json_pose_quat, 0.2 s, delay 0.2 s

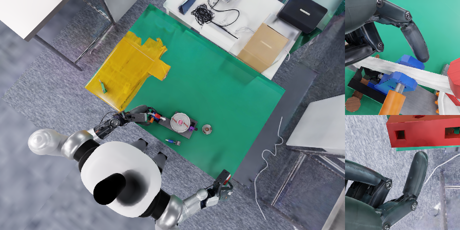R 268 -508 45, 41 1 -91, 18 -98 7, 37, tips 80 128 65, 55 134 144, 33 96 74, 11 104 76, -12 113 68. L 311 94 146, 14 -86 -49, -99 -8 -14, 67, tips 57 -116 107, 0 -158 154, -10 -96 73, -31 -98 75, -50 -97 68. Camera 291 -68 1117, 11 7 -99, 59 -80 1
{"right": {"position": [0.268, -0.508, 0.045], "rotation": [0.015, 0.973, 0.093, 0.209], "gripper": 0.037, "thumb": [0.080, 0.128, 0.065], "index": [0.055, 0.134, 0.144], "middle": [0.033, 0.096, 0.074], "ring": [0.011, 0.104, 0.076], "little": [-0.012, 0.113, 0.068]}, "left": {"position": [0.311, 0.094, 0.146], "rotation": [0.294, 0.609, -0.612, 0.409], "gripper": 0.067, "thumb": [0.057, -0.116, 0.107], "index": [0.000, -0.158, 0.154], "middle": [-0.010, -0.096, 0.073], "ring": [-0.031, -0.098, 0.075], "little": [-0.050, -0.097, 0.068]}}

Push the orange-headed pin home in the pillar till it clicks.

{"right": {"position": [0.268, -0.509, 0.044], "gripper": 0.042}, "left": {"position": [0.315, 0.094, 0.145], "rotation": [0.290, 0.605, -0.614, 0.414], "gripper": 0.041, "thumb": [0.056, -0.118, 0.105], "index": [0.001, -0.155, 0.154]}}
